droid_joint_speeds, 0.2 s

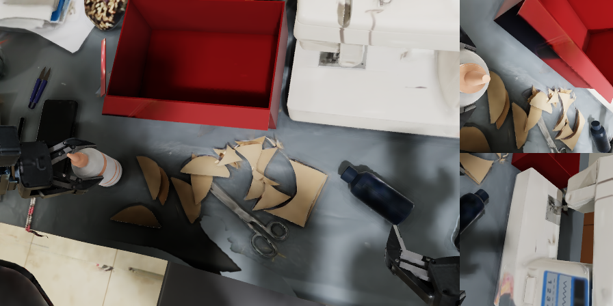R joints 54 -8 -42 -160 -21 52 34, 251 -328 163, 77 24 -59, 28 -96 -2, 107. L joints 57 50 21 -142 19 29 -37, 242 223 79, 36 -63 -68, -86 -50 1, 55. Camera 182 -169 713, 19 22 -96, 21 -96 -18

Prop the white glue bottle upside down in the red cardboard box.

[0.00, 0.00, 0.00, 0.00, 0.00, 0.00, 0.00, 0.00, -0.31, -0.17, 0.03, -0.20, 0.68, 0.66, 0.06, 0.58]
